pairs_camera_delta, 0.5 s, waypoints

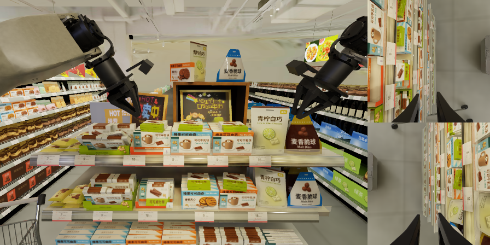R 310 -26 491, -47 79 38, 0 -43 90, 20. L -128 -29 494, 47 80 38, 0 43 -90, 19. Base. Head 0 13. Camera 301, 0 -97 -23

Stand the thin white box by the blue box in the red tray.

R: position x=+0 y=+0 z=+0 rotation rx=+0.1 ry=-0.1 rz=-0.1 grip=+1 | L: position x=+0 y=+0 z=+0 grip=+1 | base forward=+24 left=-1 turn_left=+0.0
